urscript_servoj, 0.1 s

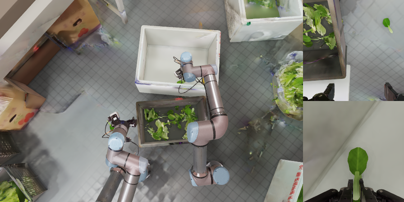R joints 98 -43 54 -88 -92 66, 707 -58 106, -23 -7 -97, 81 54 -23, 13. L joints 73 -127 112 -101 -82 -15, 367 345 425, 47 0 -88, 0 100 1, 88. Camera 259 113 1722, 17 6 -98, 1 -100 -6
servoj([1.7107, -0.7474, 0.9489, -1.5372, -1.6016, 1.1477]) # right
rq_move(218) # right
servoj([1.2670, -2.2167, 1.9592, -1.7711, -1.4244, -0.2585]) # left
rq_move(0) # left

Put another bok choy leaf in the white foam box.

servoj([1.7105, -0.7401, 0.9730, -1.5666, -1.6010, 1.1492]) # right
rq_move(116) # right
